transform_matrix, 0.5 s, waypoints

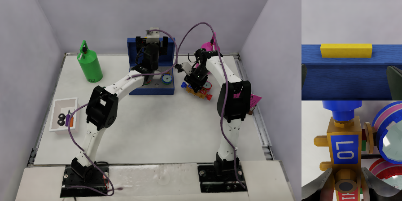R 427 -245 82, 12 19 -97, 86 -51 0, 30. L 591 -4 258, 100 -2 1, -2 -100 0, 92. Camera -173 20 939, 52 -1 -85, -2 -100 0
right matrix: 0.500 0.858 0.116 0.427 0.837 -0.513 0.190 -0.245 0.223 0.002 -0.975 0.082; gripper: 0.030
left matrix: -0.008 -0.019 1.000 0.591 0.000 -1.000 -0.019 -0.004 1.000 0.000 0.008 0.258; gripper: 0.092

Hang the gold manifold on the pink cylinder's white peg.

right matrix: 0.264 0.830 0.491 0.413 0.922 -0.367 0.124 -0.253 0.284 0.420 -0.862 0.122; gripper: 0.000
left matrix: -0.008 -0.019 1.000 0.591 0.000 -1.000 -0.019 -0.003 1.000 0.000 0.008 0.257
